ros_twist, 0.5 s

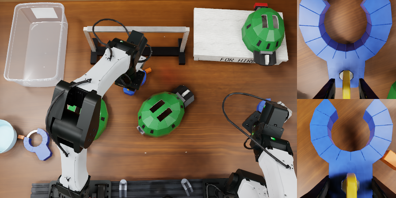R 216 -359 48, 42 -37 -83, -71 -70 -5, 42. L 359 93 45, -1 1 -100, -38 -93 0, 27. Camera 30 32 894, 31 -1 -95, -2 -100 0

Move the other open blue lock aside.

right_twist: {linear: {x: 0.039, y: 0.216, z: -0.004}, angular: {x: -0.02, y: -0.02, z: 0.90}}
right_gripper: {position: 0.000}
left_twist: {linear: {x: 0.000, y: 0.000, z: 0.000}, angular: {x: 0.00, y: 0.00, z: 0.00}}
left_gripper: {position: 0.028}
